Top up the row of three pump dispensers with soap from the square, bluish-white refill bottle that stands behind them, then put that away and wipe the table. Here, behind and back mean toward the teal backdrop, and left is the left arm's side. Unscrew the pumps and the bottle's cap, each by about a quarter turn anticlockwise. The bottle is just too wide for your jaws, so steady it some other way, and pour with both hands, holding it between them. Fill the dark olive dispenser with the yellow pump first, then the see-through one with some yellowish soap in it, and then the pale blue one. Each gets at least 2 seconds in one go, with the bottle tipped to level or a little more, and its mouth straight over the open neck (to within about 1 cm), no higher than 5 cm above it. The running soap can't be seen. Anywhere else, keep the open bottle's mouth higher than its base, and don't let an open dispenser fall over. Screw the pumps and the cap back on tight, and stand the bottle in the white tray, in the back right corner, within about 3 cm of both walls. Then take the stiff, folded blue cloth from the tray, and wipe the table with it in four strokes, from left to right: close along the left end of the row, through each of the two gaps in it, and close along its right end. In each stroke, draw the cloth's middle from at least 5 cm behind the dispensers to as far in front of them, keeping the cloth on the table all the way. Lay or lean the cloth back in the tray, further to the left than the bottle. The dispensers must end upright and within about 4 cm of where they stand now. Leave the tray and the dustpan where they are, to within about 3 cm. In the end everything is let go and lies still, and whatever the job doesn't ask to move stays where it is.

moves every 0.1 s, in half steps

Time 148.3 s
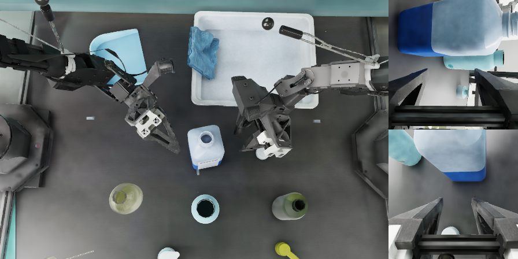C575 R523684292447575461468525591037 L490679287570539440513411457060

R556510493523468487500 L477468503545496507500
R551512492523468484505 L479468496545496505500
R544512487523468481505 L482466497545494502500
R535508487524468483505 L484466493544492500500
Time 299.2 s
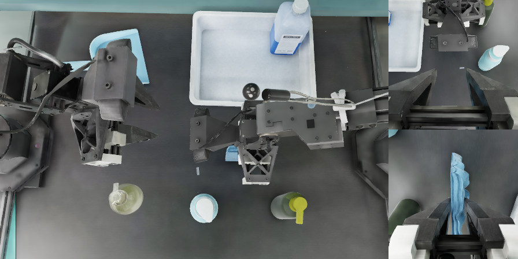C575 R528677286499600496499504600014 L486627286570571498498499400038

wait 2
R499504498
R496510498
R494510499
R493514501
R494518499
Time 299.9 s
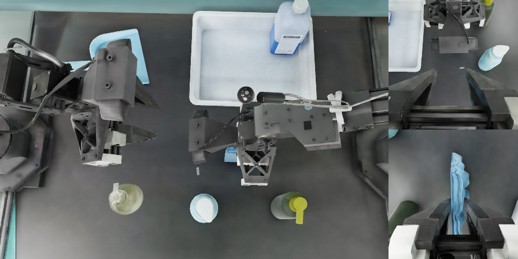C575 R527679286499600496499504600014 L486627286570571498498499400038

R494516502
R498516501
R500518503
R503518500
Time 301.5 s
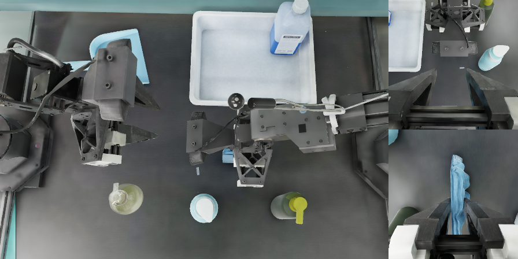C575 R526681285498600496500504600013 L486627286570571498498499400038

R506512438
R507514430498494494490
R509514428498496494490
R509516423498498494490
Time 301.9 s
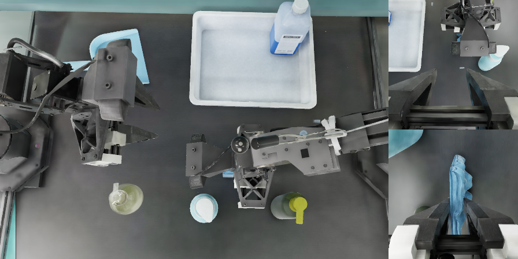C575 R526681275498600496499504600013 L486627286570571498498499400038

R508514418499498496490
R508514418
R508514421499496496490
R509516420499496496490
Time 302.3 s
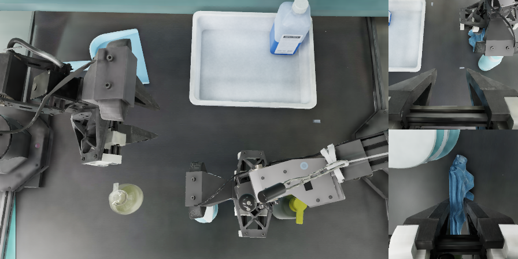C575 R526681262498600496499504600013 L486627286570571498498499400038

R511514421
R509514420
R509514420
R509514420
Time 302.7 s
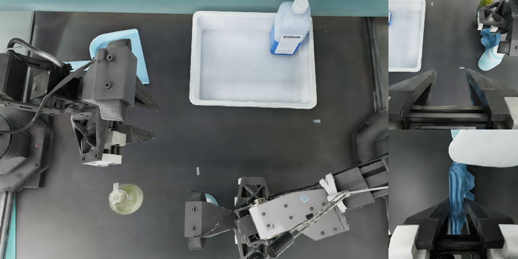C575 R525681250498600496499504600013 L486627286570571498498499400038

R509514420
R509514420
R511514421
R512516420
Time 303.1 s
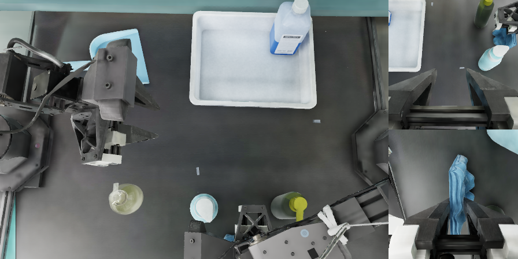C575 R525681238498600496499504600013 L486627286570571498498499400038

R512516420
R512512449
R509510477502500496490
R505484493502502499490
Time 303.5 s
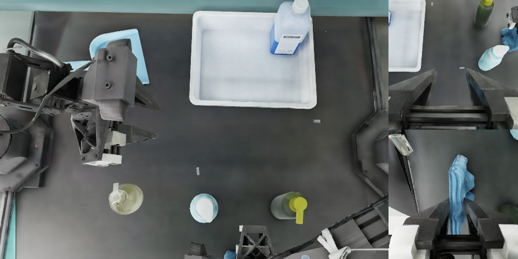C575 R526681231499600496499504600013 L486627286570571498498499400038

R500456497
R529454497
R554458500
R563464498
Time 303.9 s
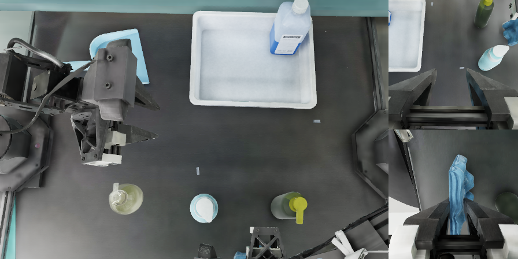C575 R531677231501600497500503600013 L486627286570571498498499400038

R570474500
R577484502
R579488502
R584490501
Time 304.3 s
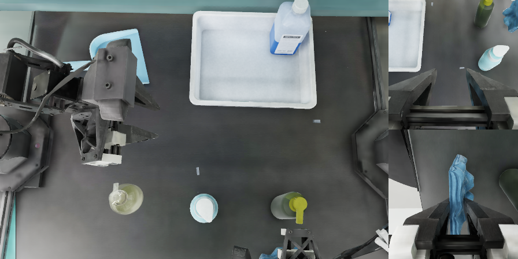C575 R545675230500600497499503600013 L486627286570571498498499400038

R585492503
R582494503
R582496508
R582496515
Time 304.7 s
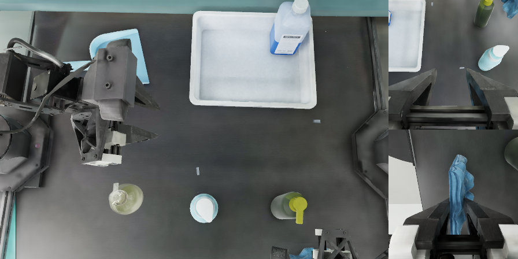C575 R559674230500600497499503600013 L486627286570571498498499400038

R579496518
R555502543
R533506569
R516506580
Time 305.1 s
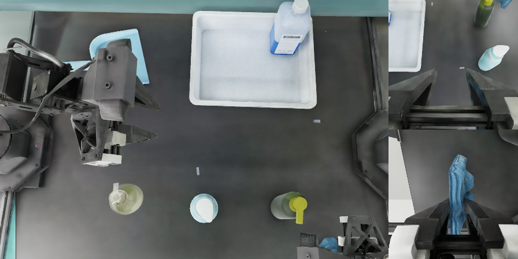C575 R569674237499600496498504600013 L486627286570571498498499400038

R508508586
R504508590
R501508590
R502510591
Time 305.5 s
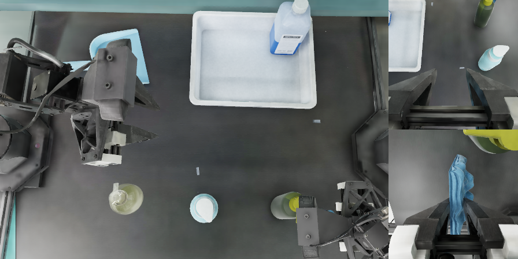C575 R569675251499600496498504600013 L486627286570571498498499400038

R505510591
R505512589
R505512589
R505514589
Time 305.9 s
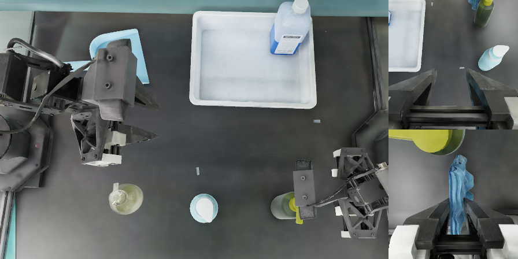C575 R569676266498600496498504600013 L486627286570571498498499400038

R506512583
R507510559
R505510547
R505510545
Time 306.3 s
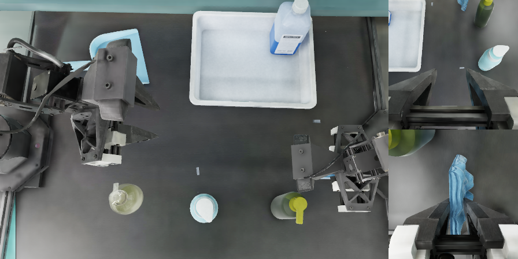C575 R569677275498600496498504600013 L486627286570571498498499400038

R505510545
R506508539
R505508532
R507510528
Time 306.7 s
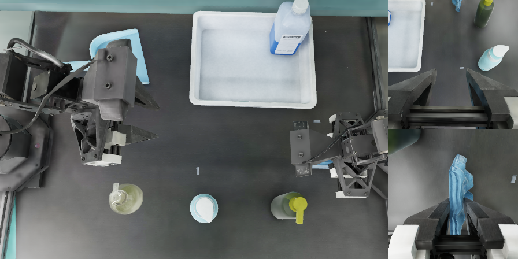C575 R569677281498600496499504600013 L486627286570571498498499400038

R507508525
R506508523
R506508523
R508510522
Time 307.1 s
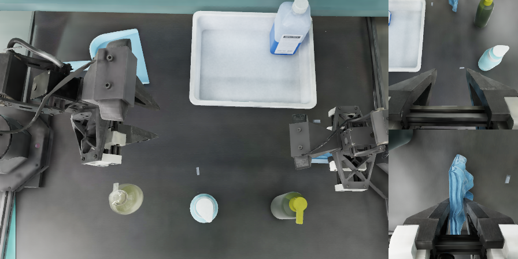C575 R569677284498600496499504600013 L486627286570571498498499400038

R507508515
R506508511
R506508508
R506508508
R506506508
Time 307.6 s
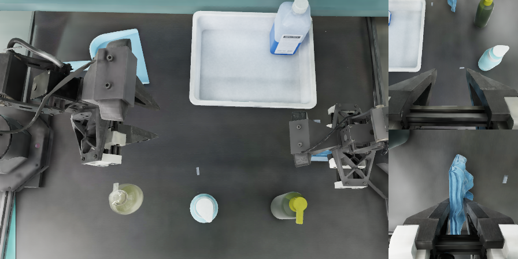C575 R569677285498600496499504600013 L486627286570571498498499400038

R506508508
R504506505
R504504502
hold
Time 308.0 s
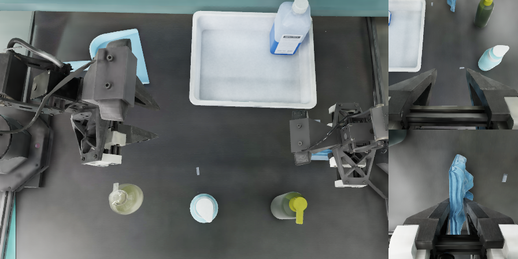C575 R570678285498600496499504600013 L486627286570571498498499400038

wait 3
R500506497
R502512496
R502512496
R500512497
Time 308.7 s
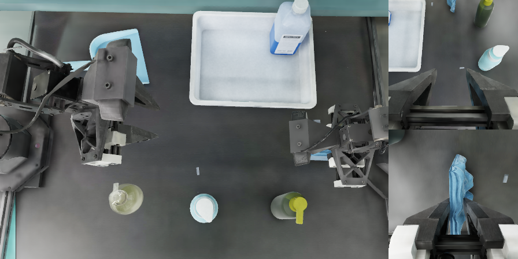C575 R570680285499600496499504600013 L486627286570571498498499400038

R501514494
R501512494
R501512494
R501514494
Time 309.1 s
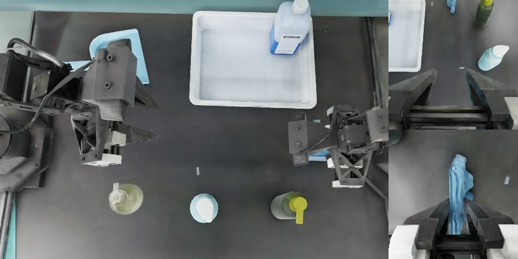C575 R570681286499600496500504600013 L486627286570571498498499400038

R500500500
R500500500
R502500499
R502498499
R502496499
R502494499
R500492497
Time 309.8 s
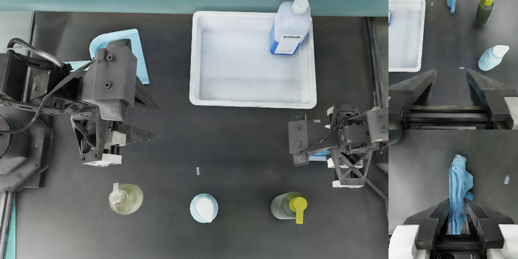C575 R570681286499600496500504600013 L486627286570571498498499400038

R499494498
R496494498
R496494498
R494494499
R495498494
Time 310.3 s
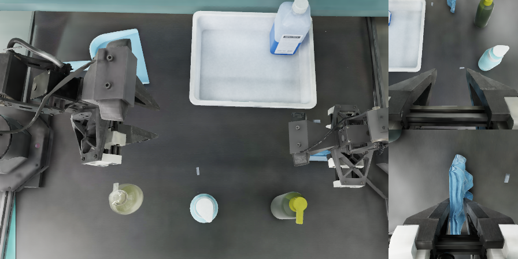C575 R571681286500600496500504600013 L486627286570571498498499400038

R497502487
R495504463
R493502438498496501490
R496504426
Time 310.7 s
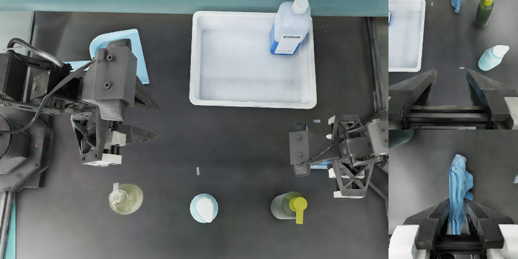C575 R570681279499600496500504600013 L486627286570571498498499400038

R495502424
R498502424
R498504424
R498502424
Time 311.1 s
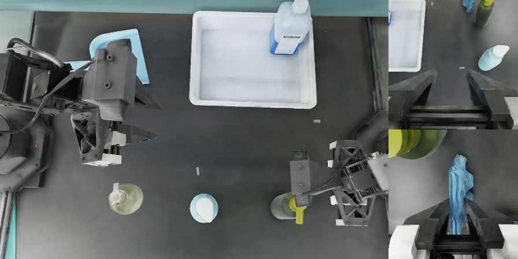C575 R570681267499600496499504600013 L486627286570571498498499400038

R499504426
R500504425
R500504425
R500504425
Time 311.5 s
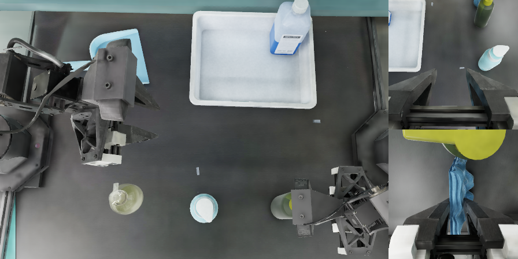C575 R569681255499600496499504600013 L486627286570571498498499400038

R500504425
R502504423502498499490
R502504423
R505504424
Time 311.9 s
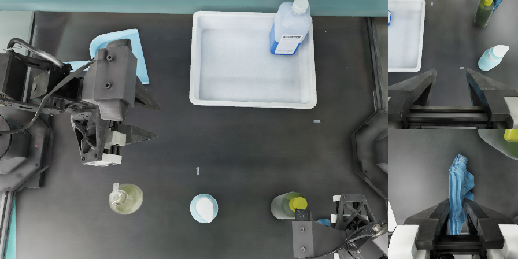C575 R569681243499600497499503600013 L486627286570571498498499400038

R505504424
R506506425
R506506425
R505506452500500500490
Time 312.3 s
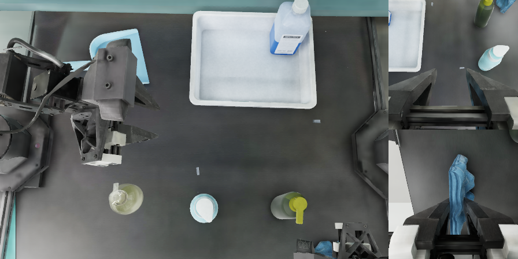C575 R569681232499600497499503600013 L486627286570571498498499400038

R505506478
R502478490498502501490
R500448490
R484418487
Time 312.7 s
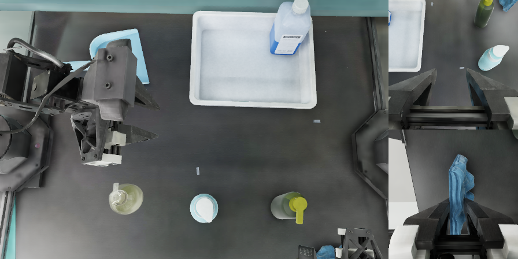C575 R568678230499600498500502600013 L486627286570571498498499400038

R468396483495500504490
R454382491494500505490
R446376503494502505490
R450372521497502505490
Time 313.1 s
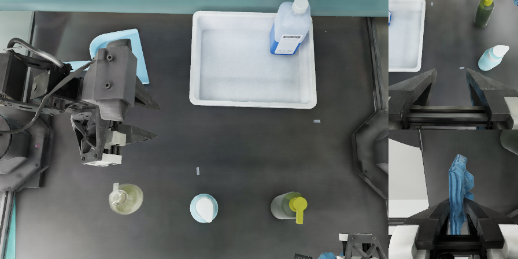C575 R561660229499600497499503600013 L486627286570571498498499400038

R455374534
R463382556505502503490
R467390573509502505490
R469420582514504504490
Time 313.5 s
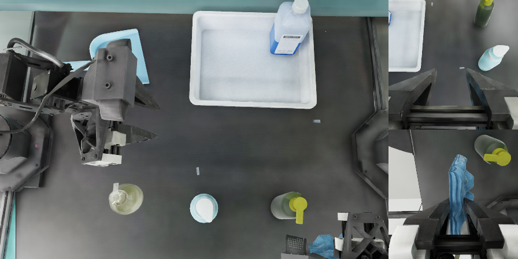C575 R555642239499600502499498600013 L486627286570571498498499400038

R472444582514504504490
R473462581515504503490
R471478578515504506490
R468490578515504506490
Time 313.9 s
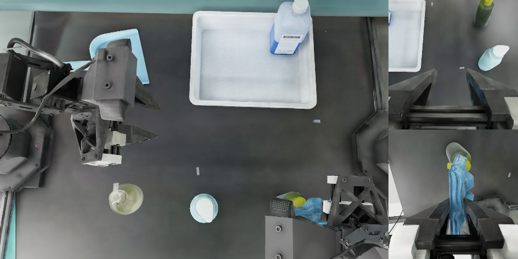C575 R549638252499599512500488599013 L486627286570571498498499400038

R466498579515506506490
R466510579515506503490
R465520578516506500490
R464528573516504500490
